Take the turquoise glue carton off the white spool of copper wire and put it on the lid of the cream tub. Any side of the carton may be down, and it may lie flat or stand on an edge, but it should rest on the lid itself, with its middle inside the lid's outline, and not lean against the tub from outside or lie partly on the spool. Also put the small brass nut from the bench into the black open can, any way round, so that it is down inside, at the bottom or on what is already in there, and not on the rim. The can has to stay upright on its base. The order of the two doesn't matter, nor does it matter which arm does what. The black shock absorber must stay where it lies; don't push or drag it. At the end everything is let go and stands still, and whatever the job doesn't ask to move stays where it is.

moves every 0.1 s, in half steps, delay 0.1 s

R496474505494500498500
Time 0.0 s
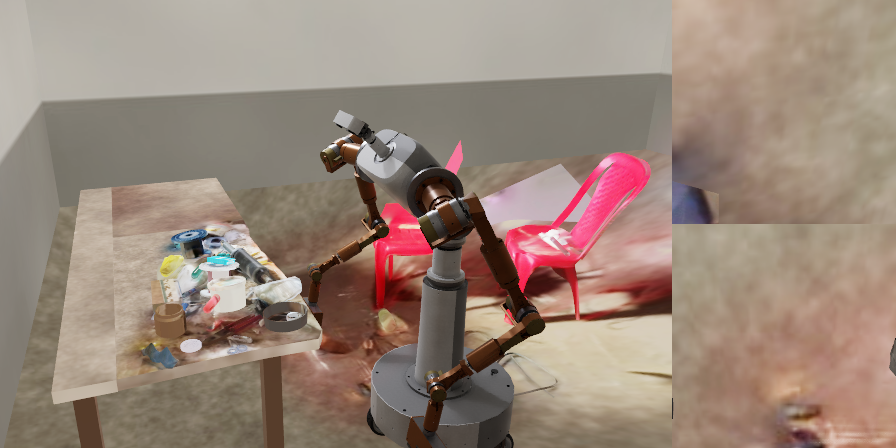C520 R472829802486599495465500594084e549714837 L563826600485599496469499595084e640704622

R487444506490498499500 L503500492
R483412513484498498500 L503500492
R479388516478498496500 L504500495
R480378521477498494500
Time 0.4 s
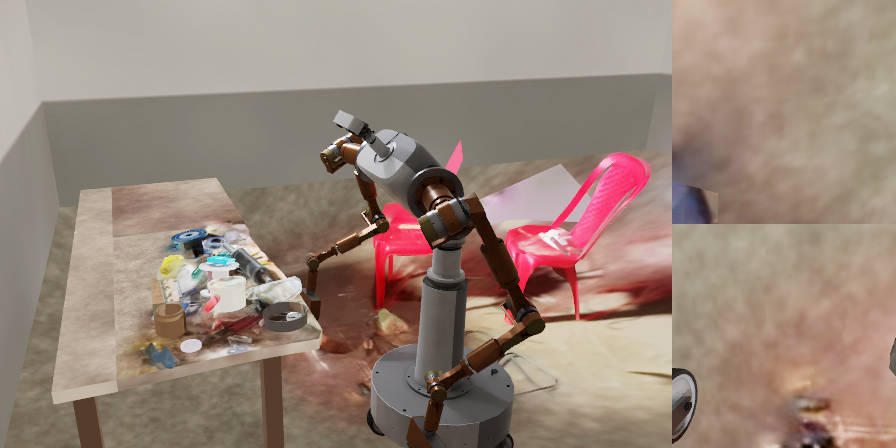C520 R470815803489598484465511593084e549711845 L564826600485599496469499595084e640704622

R480374521477498494500
R477374524476498496500
R479374522474498495500
R480372521477498494500
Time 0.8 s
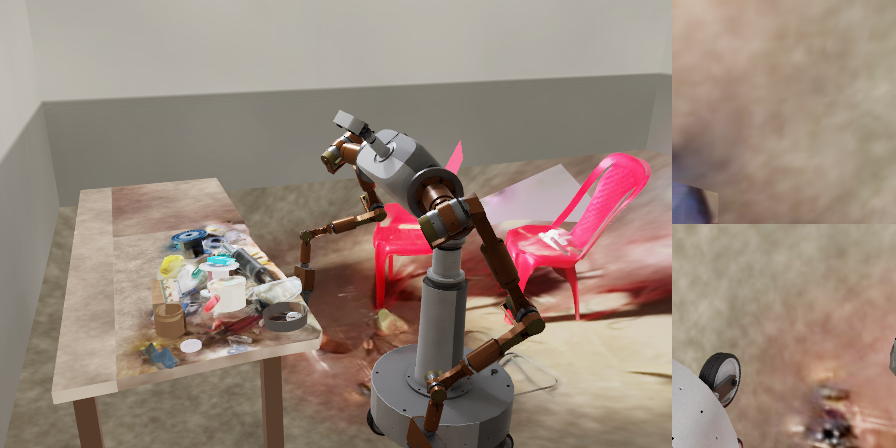C520 R465784809495593464466533588084e547702863 L564826600485599496469499595084e640704622

R480372521477498494500
R481370519476498496500
R481372517478498496500
R481372517480496495500
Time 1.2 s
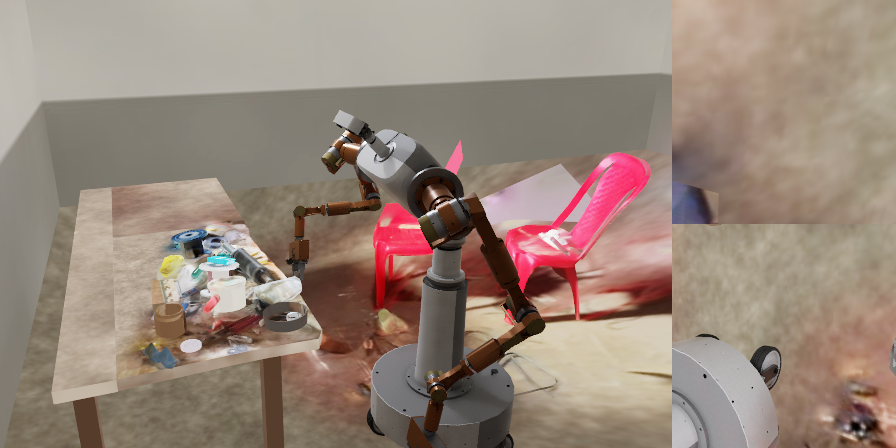C520 R462760813499586450467547582084e543695874 L564826600485599496469499595084e641704622

R482372515480496495500
R483374513480498497500
R483374513482498496500
R483372511484498497500e456462546
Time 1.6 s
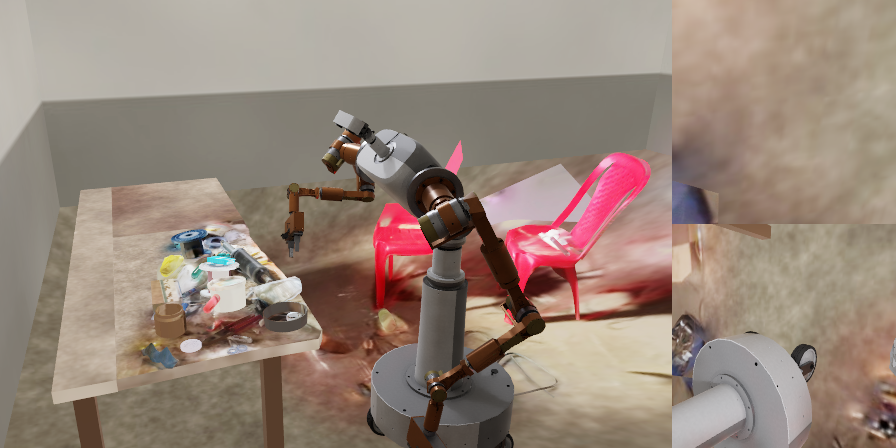C520 R458732817503577437469561573084e536688884 L564826600485599496469499595084e641704622

R483372507486498497500
R486386504490498499500
R485396501494498500500
R488422498
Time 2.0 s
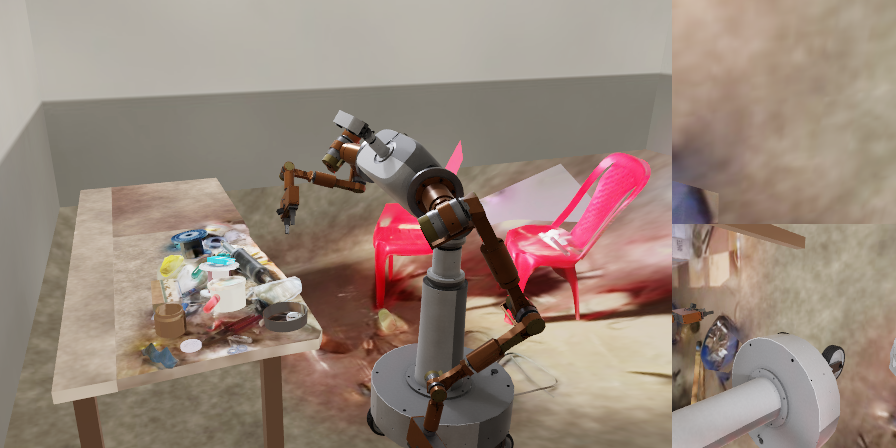C520 R454706819504571430470568567084e527681892 L564826600485599496469499595084e640704622

R493446495
R492436487
R486420478
R478412454
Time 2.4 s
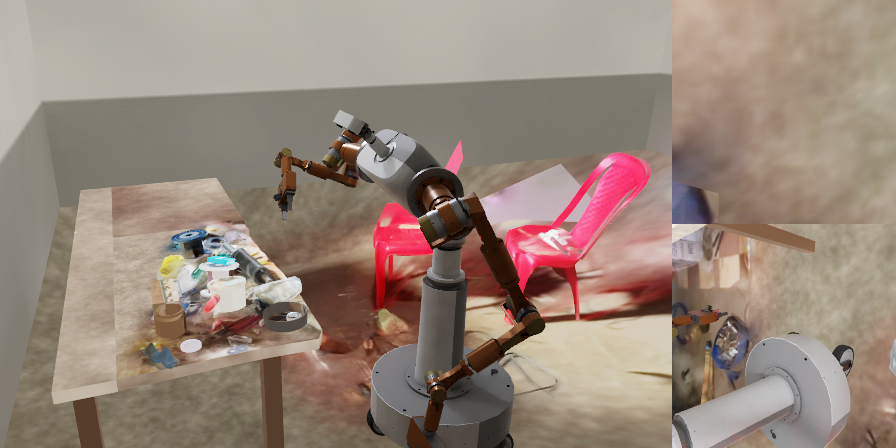C520 R451689817505570429471569566084e515673898 L564826600485599496469499595084e640704622

R471406431
R467424408
R465444394
R474464406
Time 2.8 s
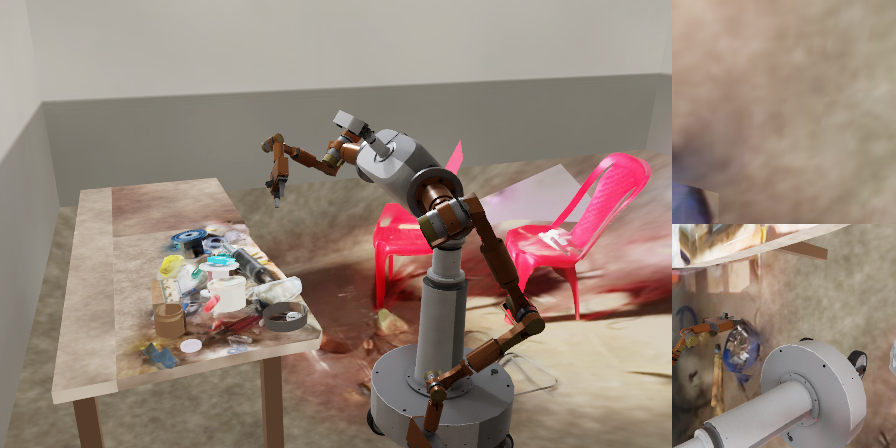C520 R444673799505571430472569567084e492662903 L563826600485599496469499595084e640704622

R480480423
R483488435501498503495e424450494
R487492442501498503495e431454491
R480492419502502501500
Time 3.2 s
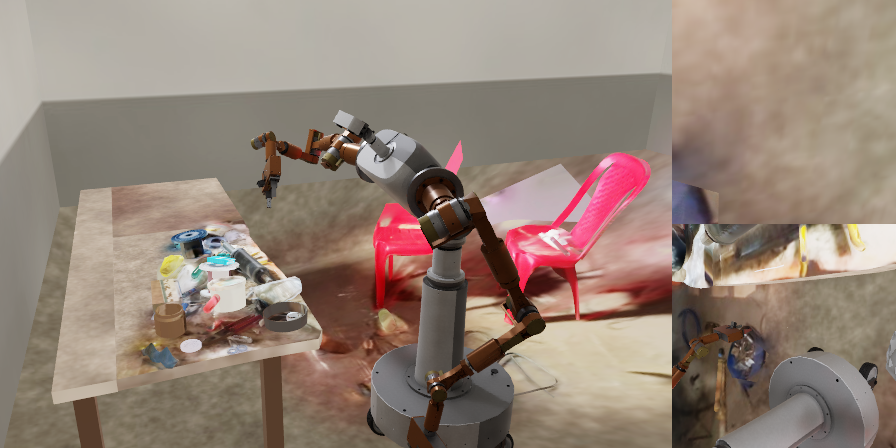C520 R440669785505571430470568567081e473648902 L564826600485599496468499595084e641704622

R473492397505506498500
R470496388513510498495
R468496381516516497495
R470504379520522496495
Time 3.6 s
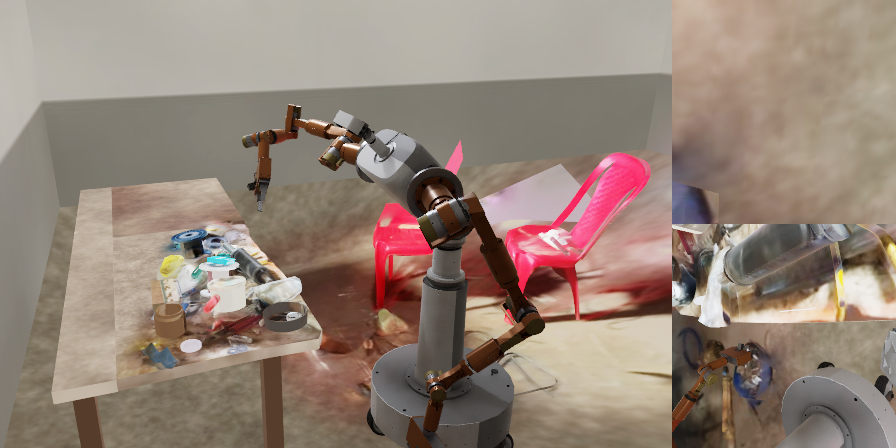C520 R432667763500574433478566572077e451616892 L563826600485599496469499595084e640704622

R470510379525528494500
R471510376528532493495e415320275
R473516378530538492500e446350261
R470518379534544493495
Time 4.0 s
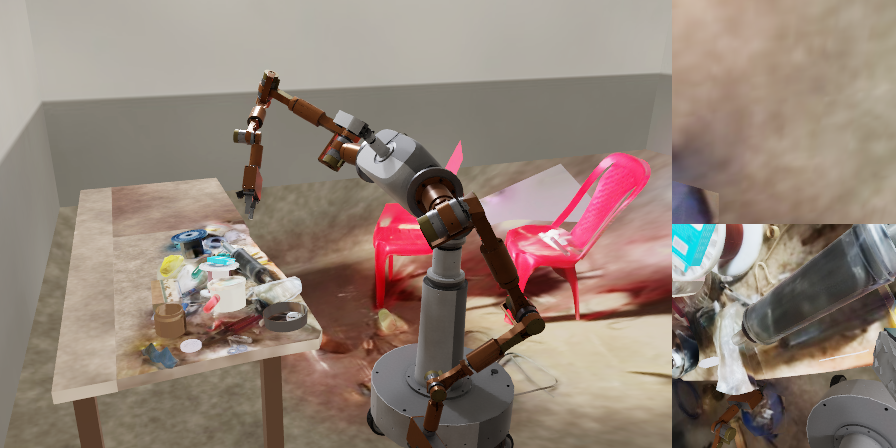C520 R423668733488587452508549586071e429576847 L564826600485599496469499595084e640704622

R471520382536548489500
R474518387534548488500
R475520390531546490500
R483516416522536491495
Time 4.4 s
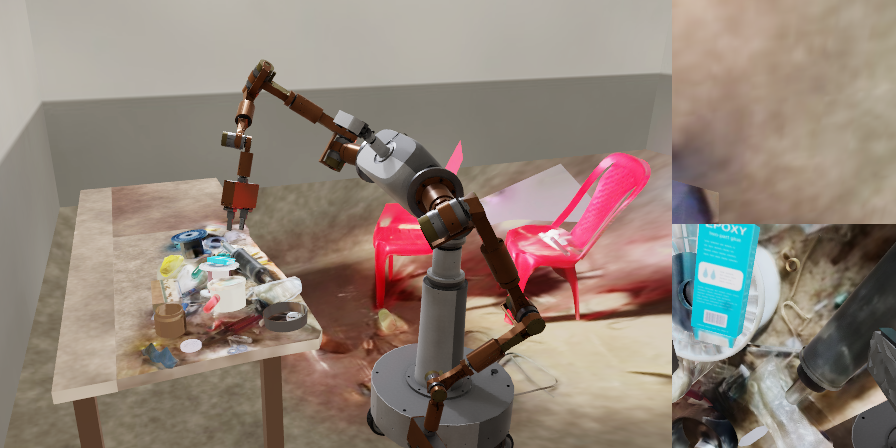C520 R416671711483596476541528587067e426564806 L564826600485599496469499595084e641704622

R490514439517526493495
R496508471510512497500
R505504493
R503502503
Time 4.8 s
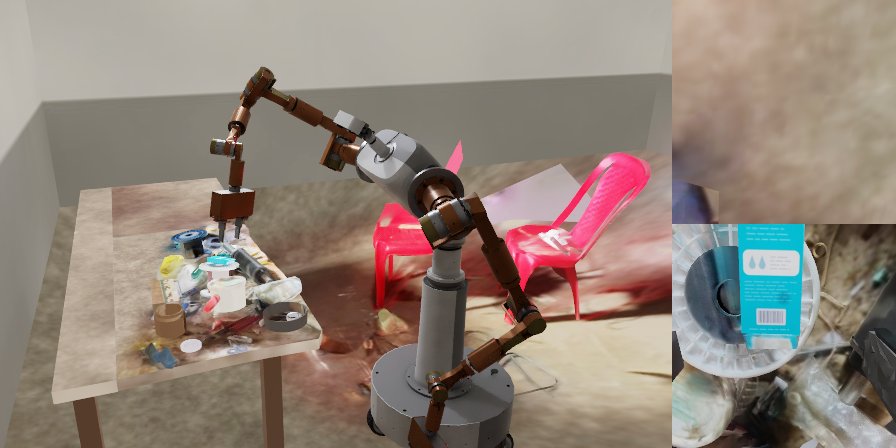C520 R414673699485598489555518581063e427567784 L565826600485599496468499595084e641704622

R501502503
hold
R503502503
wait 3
R491518501499502502500
R480536501499502504500
R474548501500502506500
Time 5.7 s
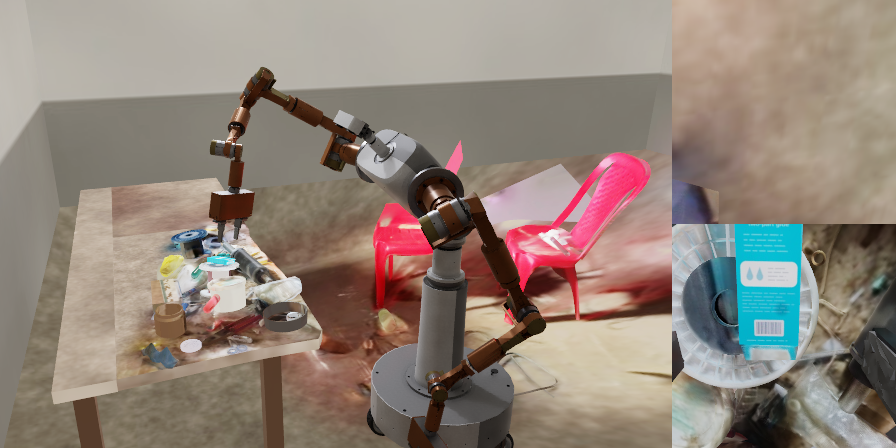C520 R412676700483598489556519581063e426569783 L564826600485599496468499595084e641704622

R472558501500502506500
R479554499
R485546499499500502500
R490536499
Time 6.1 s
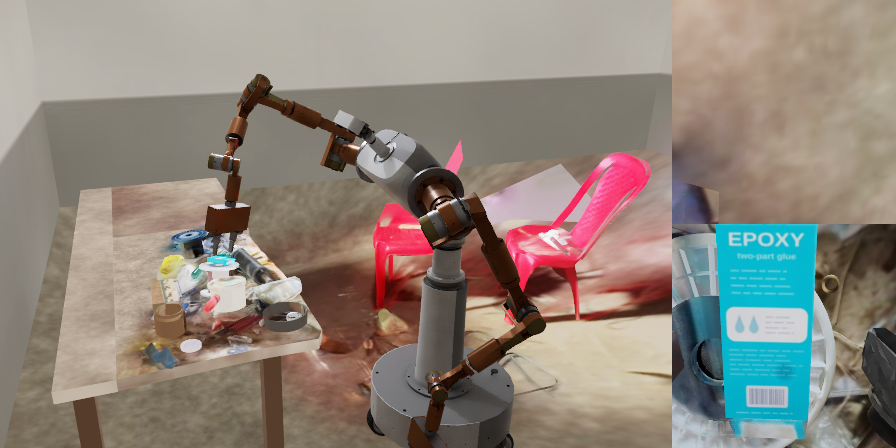C520 R408687700480597489556521580063e424573780 L564826600485599496468499595084e641704622

R492530499
R496516499500502500468
R500504500500502500468
R502500501500500500488
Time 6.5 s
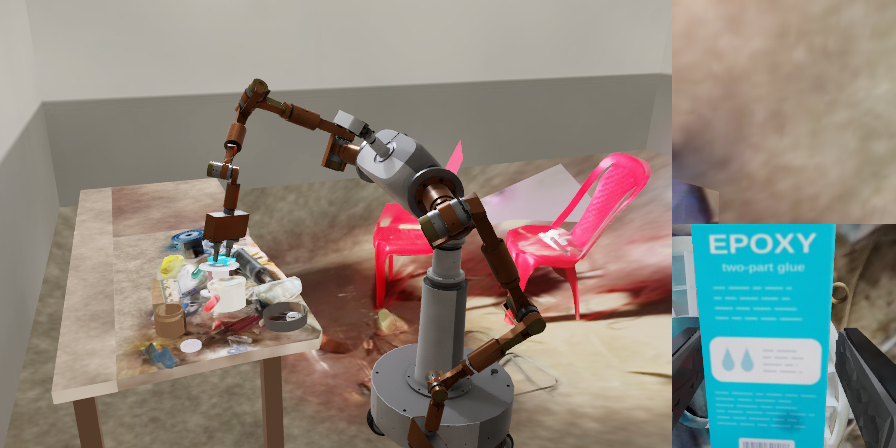C520 R406692699480597489556521580039e423576779 L564826600485599496468499595084e641704622

R501502503500500500493
R499500502500500500494
R500500500500500500494
R500500500500500500504
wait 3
R500482500
R500464500
R503444491
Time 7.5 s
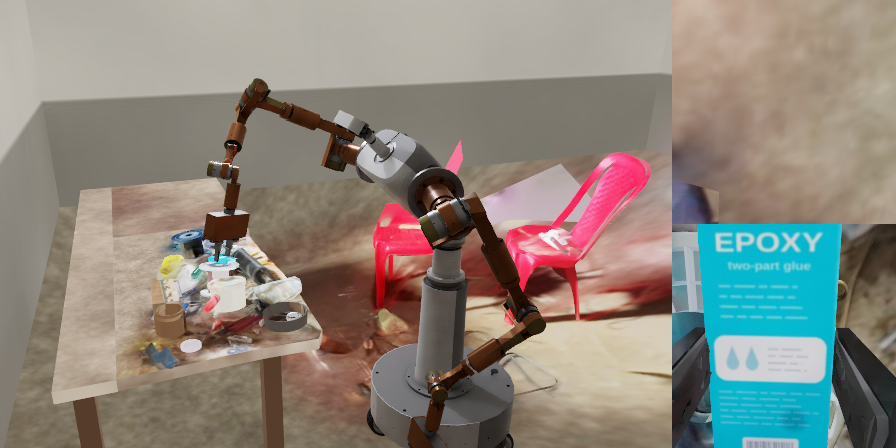C520 R407690699480597489556521580038e424575778 L564826600485599496468499595084e641704622

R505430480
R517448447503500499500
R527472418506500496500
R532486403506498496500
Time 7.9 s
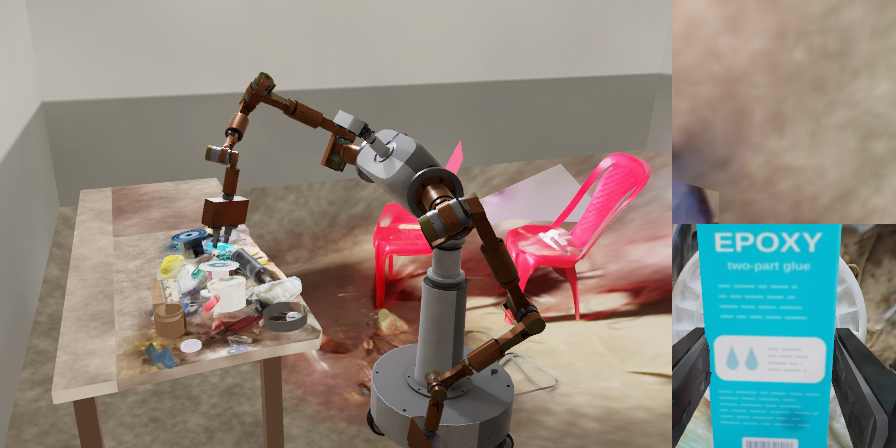C520 R408677692480598490557520580038e428572775 L564826600485599496469499595084e641704622

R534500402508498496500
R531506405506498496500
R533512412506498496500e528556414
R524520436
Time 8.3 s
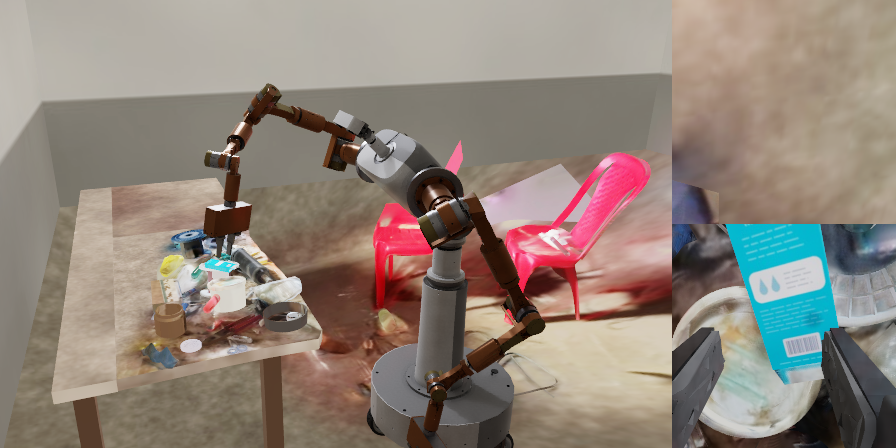C520 R415677669484599495556514581033e434580755 L564826600485599496469499595084e641704622

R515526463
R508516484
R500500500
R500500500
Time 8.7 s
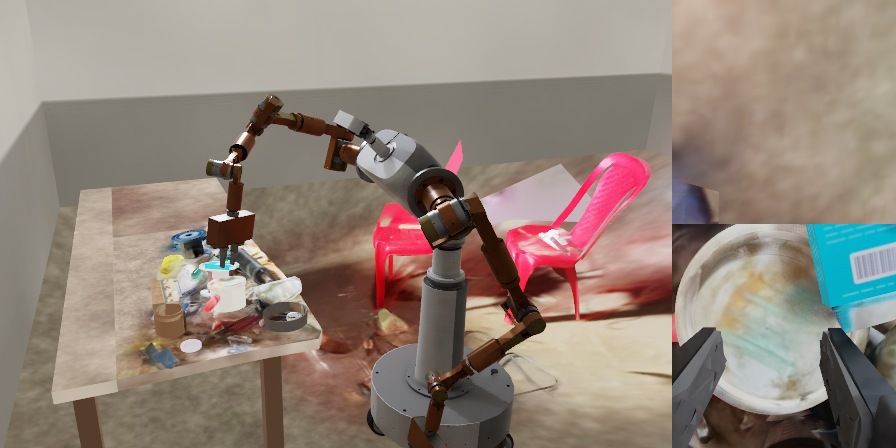C520 R418681663484599495556513582033e437586747 L564826600485599496468499595084e641704622

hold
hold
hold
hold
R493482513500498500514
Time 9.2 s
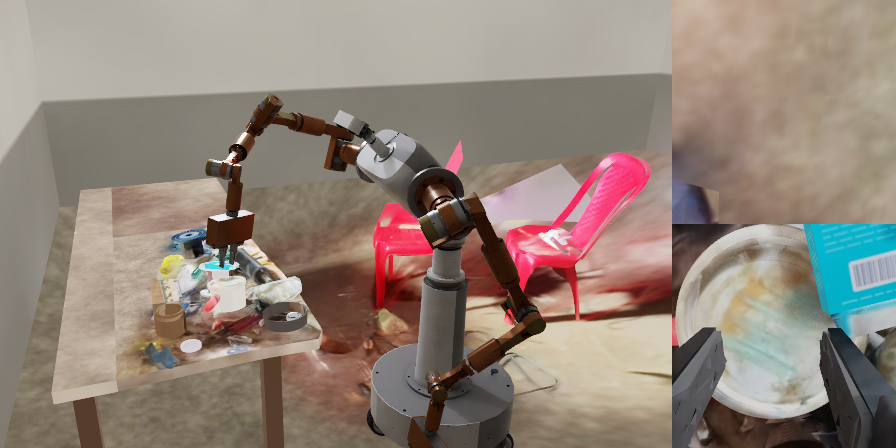C520 R418680663484599495556513582033e436586748 L564826600485599496468499595084e641704622

R489466524500494500509
R476468549499482502512
R463476569499472504512
R463486561499476504510
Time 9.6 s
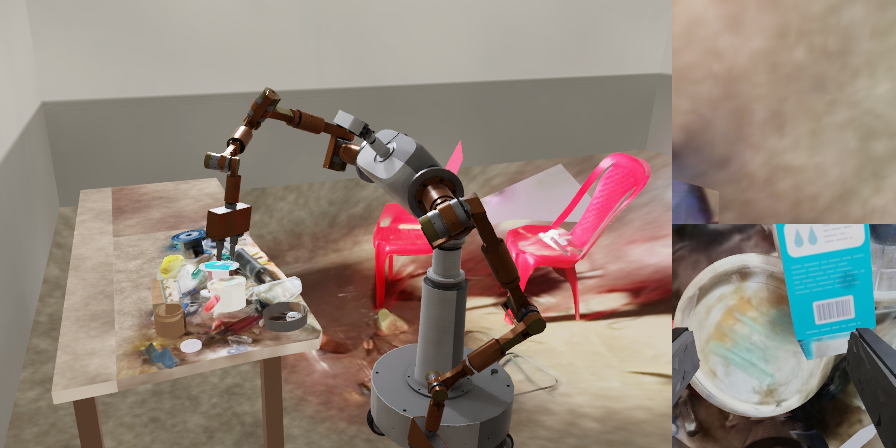C520 R414676673484599494544513589055e432581757 L564826600485599496468499595084e641704622

R470492549499480504507
R484496526499490502500
R495498507
hold
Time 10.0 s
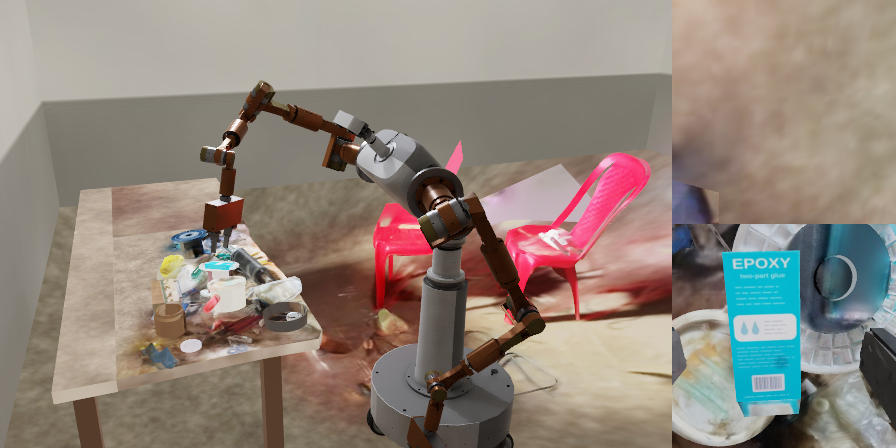C520 R410675681483598492536514592062e428578766 L564826600485599496469499595084e640704622

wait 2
R503520492499498502500
R505538487500496506500
R505546487500496506500
R502548488501496504500
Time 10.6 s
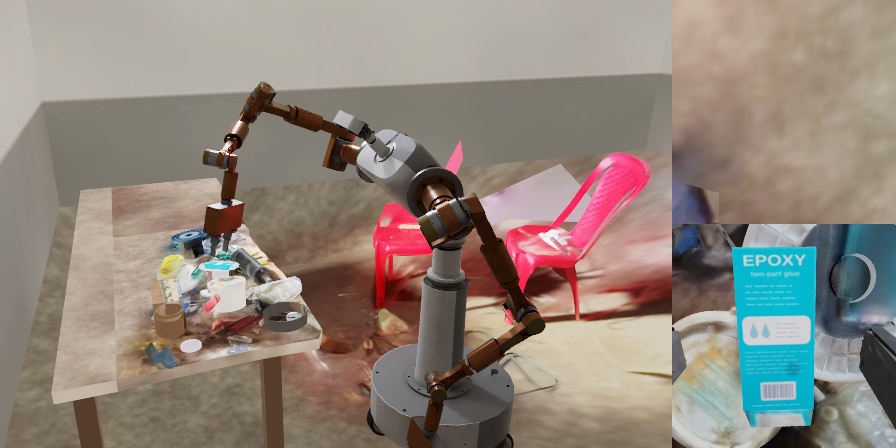C520 R410679678480597490534516593062e429579764 L564826600485599496469499595084e640704622

R498540493
R495534496
R496518499500500500469
R500504500500500500469
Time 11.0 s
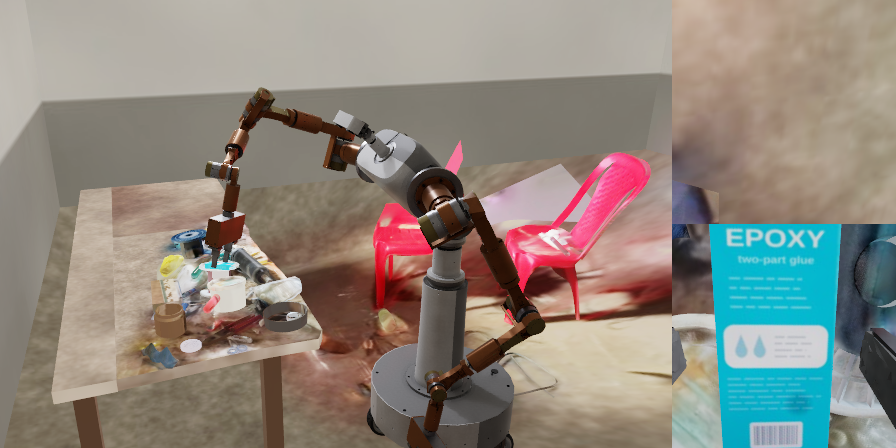C520 R410686677479597491533516593052e429583761 L564826600485599496469499595084e640704622

R500500500500500500488
R500500500500500500494
R500500500500500500494
R500500500500500500494
R500500500500500500504
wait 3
R500484500
R500468500
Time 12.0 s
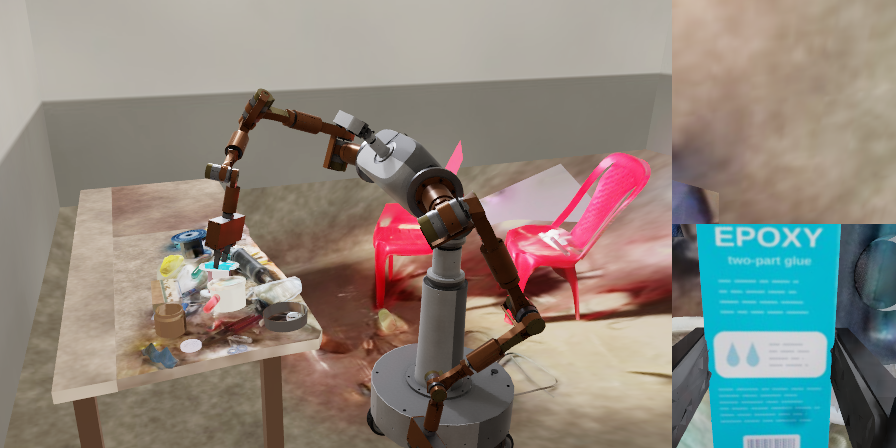C520 R410687677479597491533516593037e429583761 L564826600485599496469499595084e640704622

R509456482
R519452464499500497500
R529476447499498496500
R535502436501498496500
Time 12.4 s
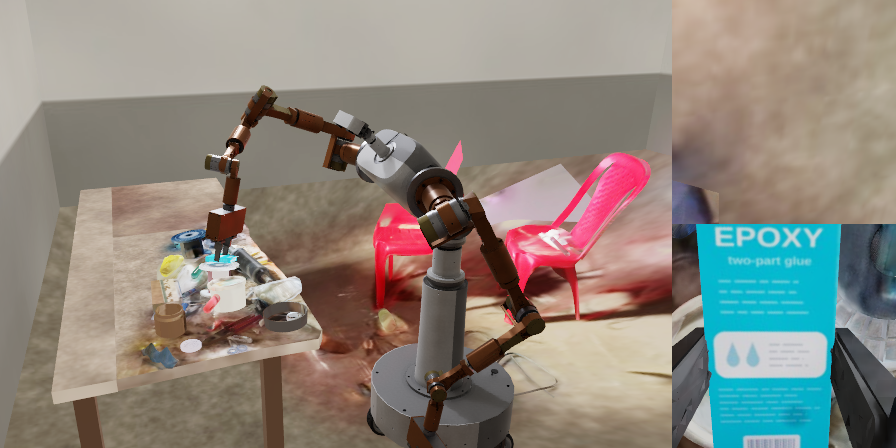C520 R412677670480598490533516593037e432582757 L564826600485599496469499595084e640704622

R526514450
R519526469
R509514486
R503504497
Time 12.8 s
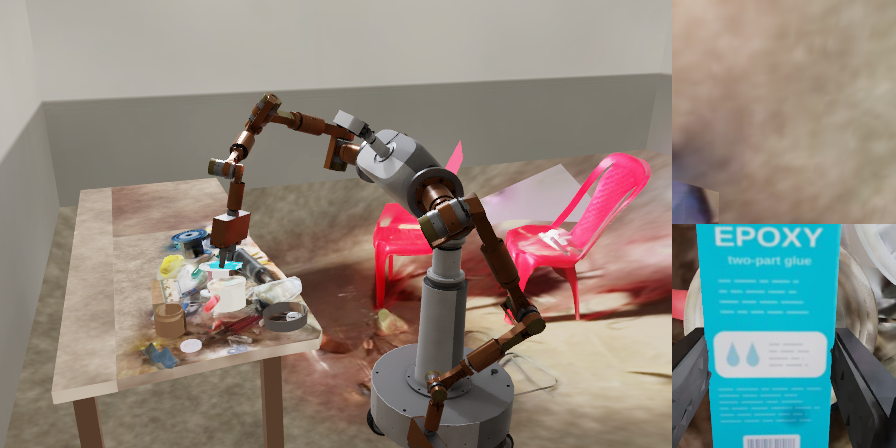C520 R417681662482598490532515593037e435585750 L564826600485599496469499595084e641704622

hold
hold
hold
R496510499
R494522498
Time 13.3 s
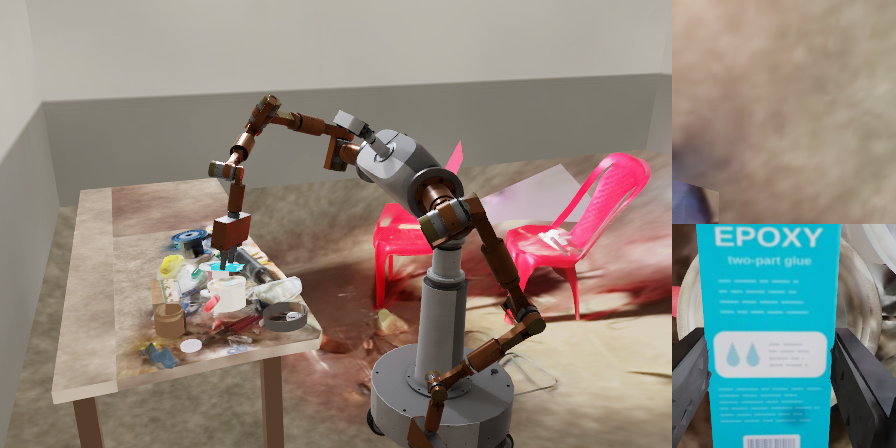C520 R418682662482598491532515593037e435587749 L564826600485599496468499595084e641704622

R496526499
R498532499
R499526497
R501520498
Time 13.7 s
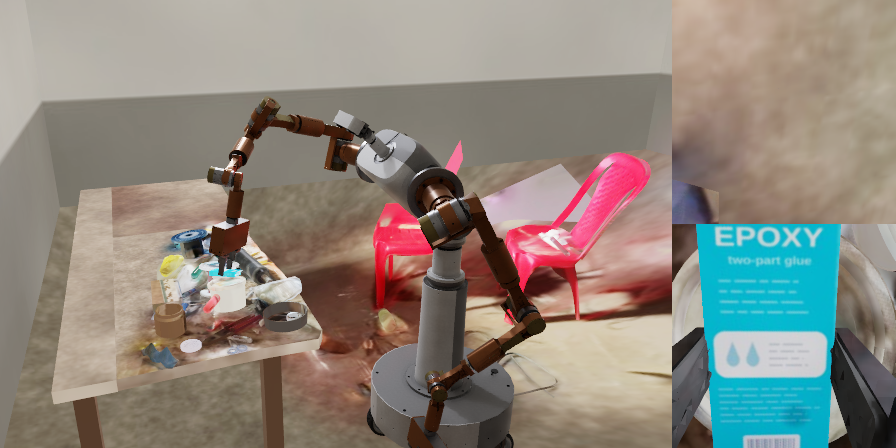C520 R417688662482598491532515593037e435589748 L564826600485599496468499595084e641704622

R500512500501500498518
R500502500500500500518e492508504
hold
hold
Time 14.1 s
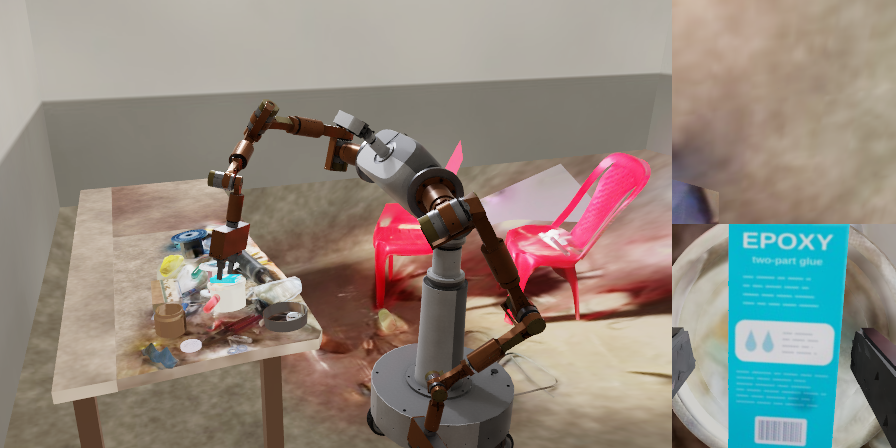C520 R416689661481598490532516593055e434591748 L564826600485599496468499595084e641704622

hold
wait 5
R499482502
R497464501
R493446527496514492500
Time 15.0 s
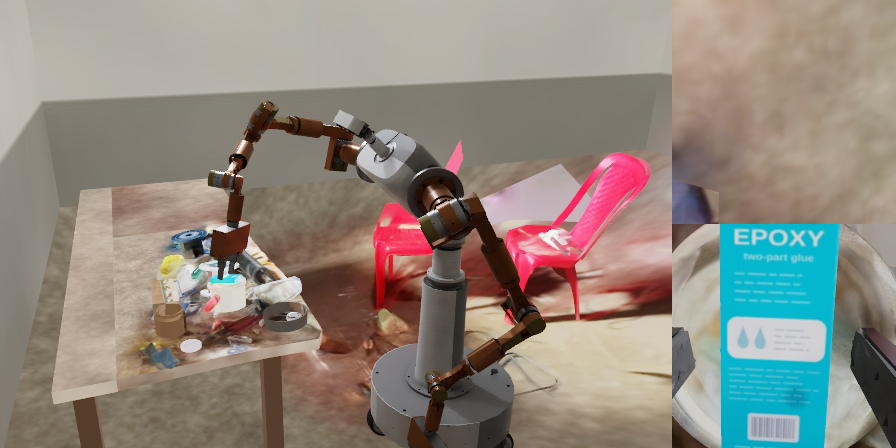C520 R417688661482598491532515593055e433590749 L564826600485599496468499595084e641704622

R490436552492526487500
R478460586488540481491
R472488609486550474491
R471496617485552471491
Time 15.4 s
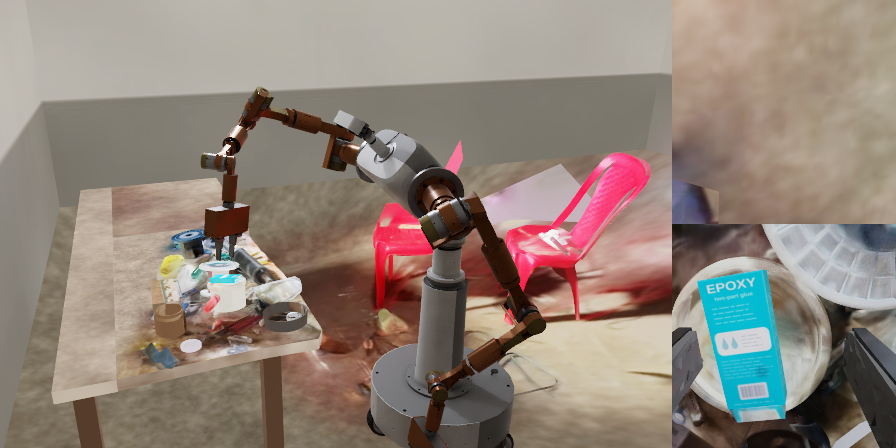C520 R414677674491599487555516582049e427583765 L565826600485599496468499595084e641704622

R470498621485554471493
R468498618484554473491
R468498618484554473493
R473512611484554473492e473528652
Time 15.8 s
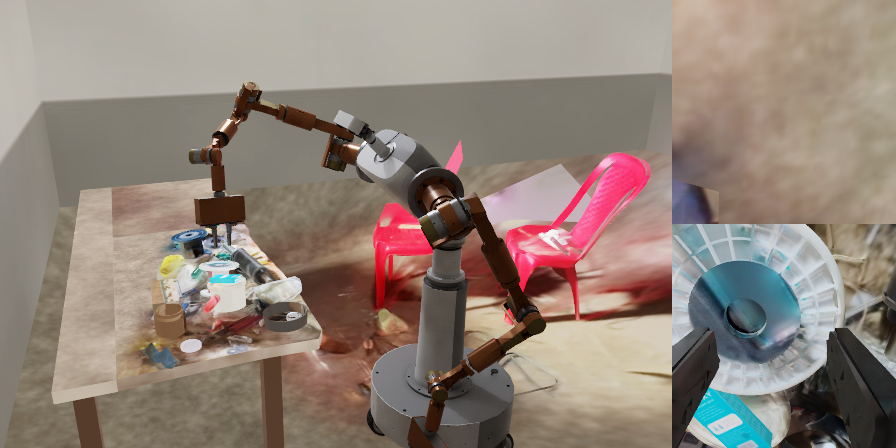C520 R408678703507597475588506547036e415583799 L564826600485599496468499595084e641704622

R475524606486554474493e482540646
R485558560490536481495
R497588514493520489500
R509592486498510495500
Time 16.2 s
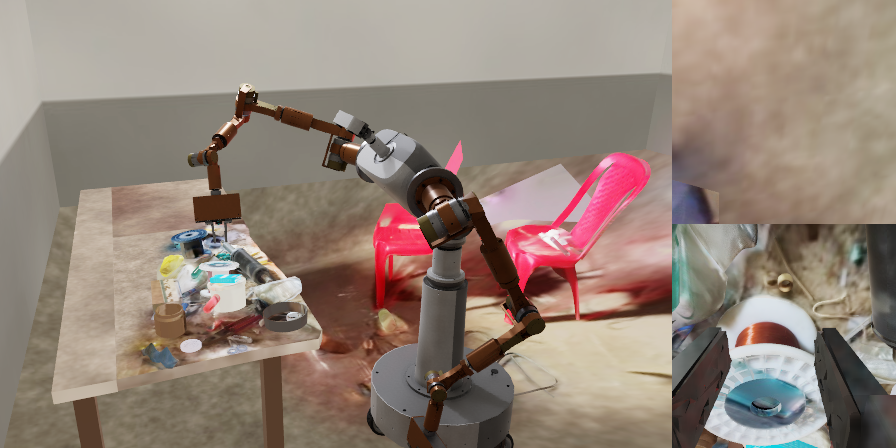C520 R404686717510593465598497520029e412589820 L564826600485599496469499595084e640704622

R512586472
R509566474
R507550479
R506528489
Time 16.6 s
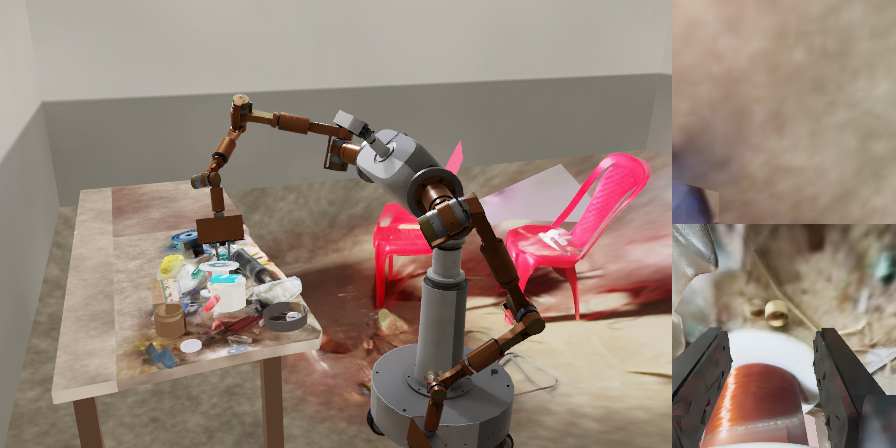C520 R406703713511593464598495518028e409597814 L564826600485599496469499595084e640704622

R503508499e501494490
Re503490492
hold
hold
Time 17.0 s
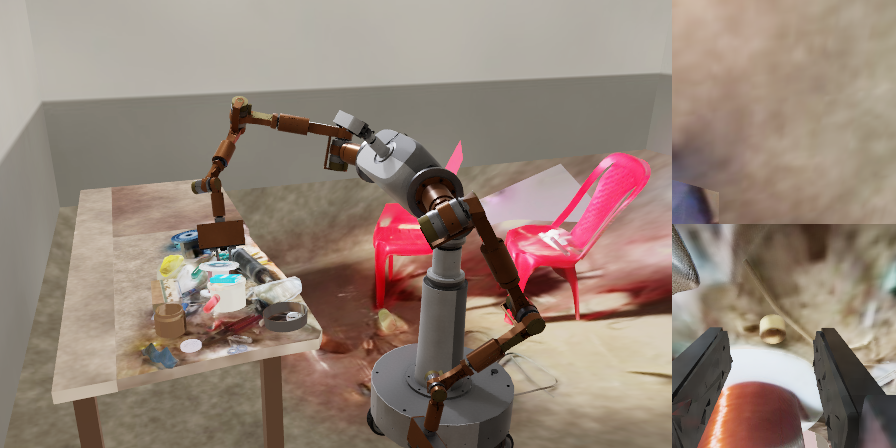C520 R407706712511593464598495517028e409598811 L564826600485599496469499595084e641704622

hold
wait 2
R502510488
R503522480
R504526476
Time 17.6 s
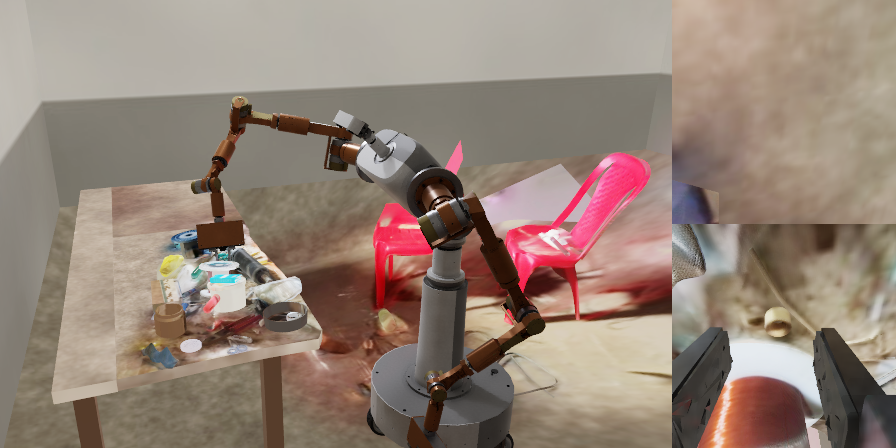C520 R406706710511593464598496517028e409598810 L564826600485599496469499595084e640704622

R504528476
R504526482
R505524487
R503520491
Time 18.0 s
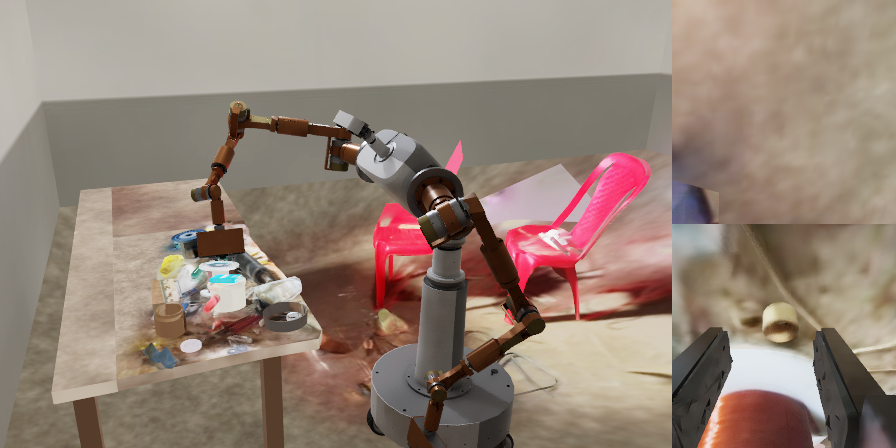C520 R407712706511593464598495518028e408601805 L564826600485599496469499595084e640704622

R503518492e501500479
R501510496501500498480e502494484
R501502498500498500480
R500500500500500500494
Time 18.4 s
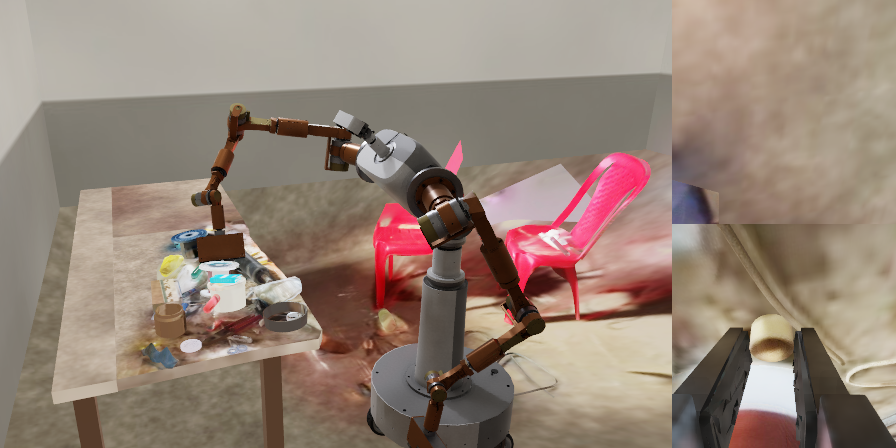C520 R408715705511593464598495517014e408602801 L564826600485599496469499595084e640704622

R501500498500500500495
R500500500500500500495
hold
hold
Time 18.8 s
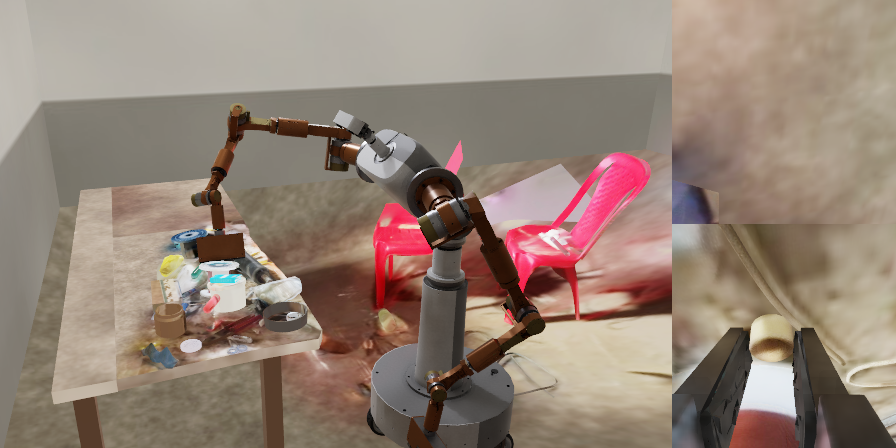C520 R408715705511593464598495518014e408602802 L564826600485599496469499595084e641704622

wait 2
R498482506
R495464513
R491436525
R489414532
R489400532499498502490
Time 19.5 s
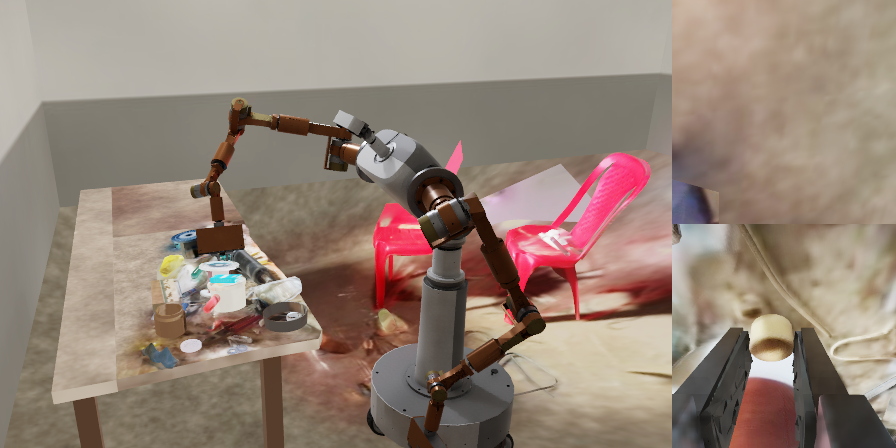C520 R407706708512593464598494518014e409596806 L564826600485599496469499595084e641704622

R491392533499494504490
R514406496499472515490
R537426460500450525490
R555462434498440529490
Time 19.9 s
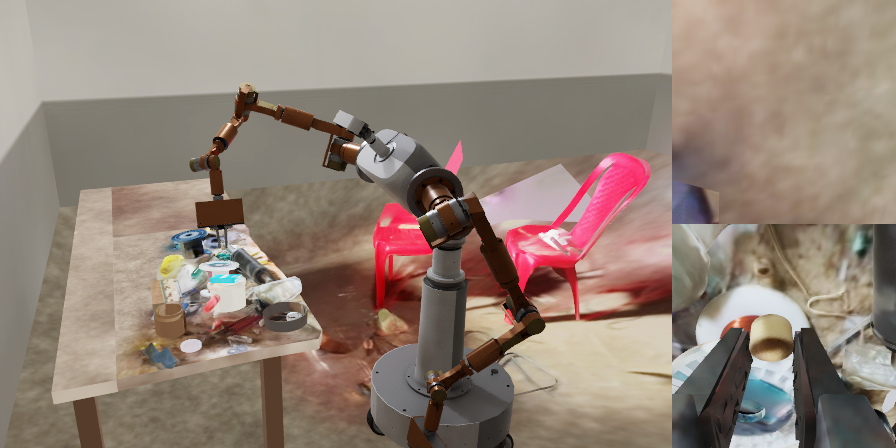C520 R407685711509593466595502532014e413586812 L564826600485599496469499595084e640704622

R562490418500436530490
R566502415500434530490
R564504414500436530490
R565504412500438530490
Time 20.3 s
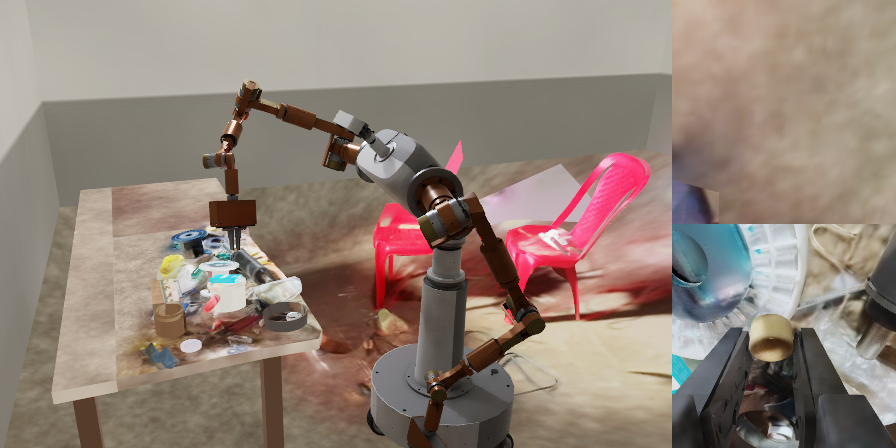C520 R421682694504595469565521573014e417581795 L564826600485599496469499595084e640704622

R566504413500436530490
R568504414500436530490
R566504415500436532490
R564504414500436532490
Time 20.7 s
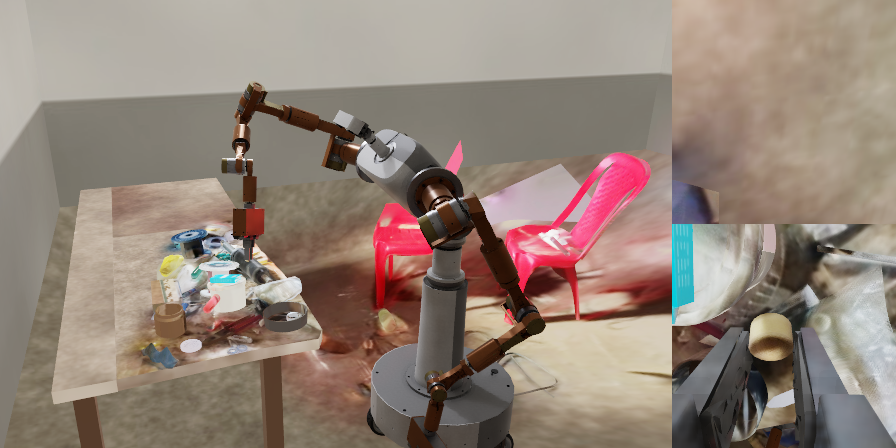C520 R434682676497595469517531593014e423581775 L564826600485599496469499595084e641704622

R566504413500436530490
R567510411499440527490
R569518412499442527490
R563534423500460519490
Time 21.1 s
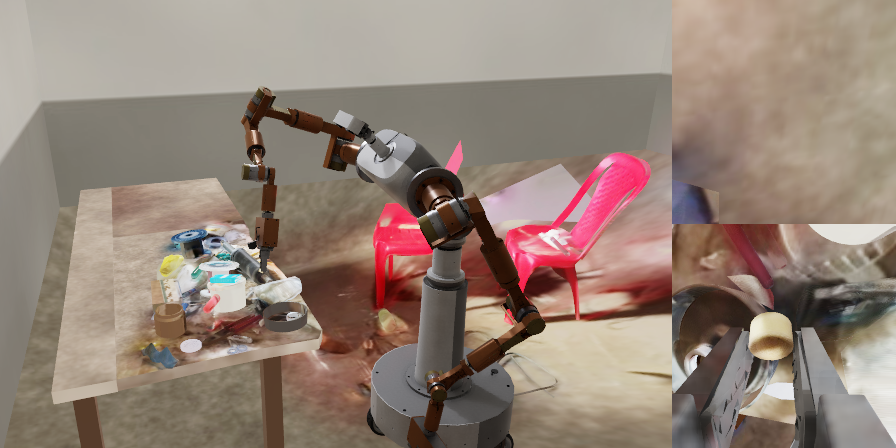C520 R448684657491593465465530589014e431584757 L564826600485599496469499595084e641704622

R555546433500478511490e533552429
R541544451501490504490e520552448
R528538468
R514520486
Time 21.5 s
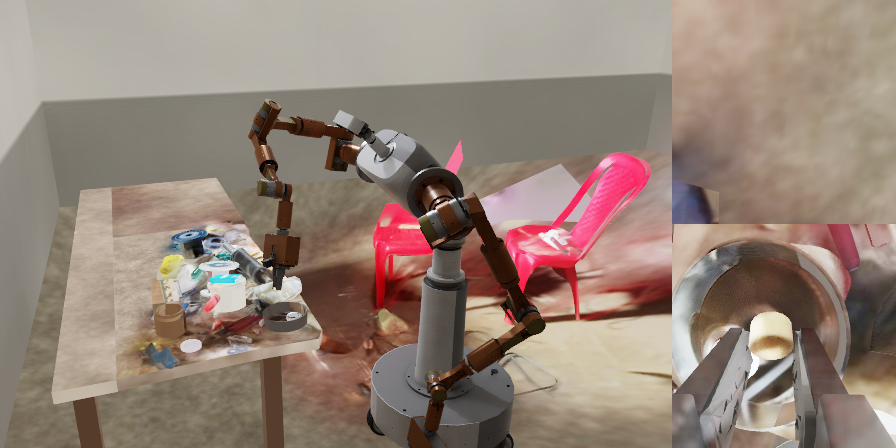C520 R458693644490593464450527582014e438592743 L564826600485599496469499595084e641704622

R505504498
hold
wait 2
R499518496
R499534491
